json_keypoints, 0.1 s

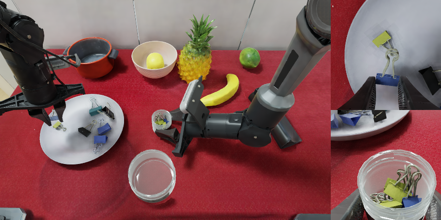R 266 -8 26, 30 85 -44, 94 -34 -1, 51. L 247 257 81, -7 15 -99, 50 -85 -17, 19. Camera -2 -22 458, 59 2 -81, 2 -100 -1
{"right": {"points": [230.0, -109.7, 78.1, 232.5, 4.0, 26.1, 299.1, -19.8, 25.4]}, "left": {"points": [255.2, 238.7, 199.5, 256.6, 240.5, 77.9, 237.3, 273.5, 84.4]}}

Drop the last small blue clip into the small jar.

{"right": {"points": [229.9, -109.7, 78.2, 234.2, 3.4, 26.1, 297.2, -19.1, 25.4]}, "left": {"points": [255.7, 229.1, 205.2, 255.5, 231.6, 84.1, 239.0, 259.5, 89.1]}}
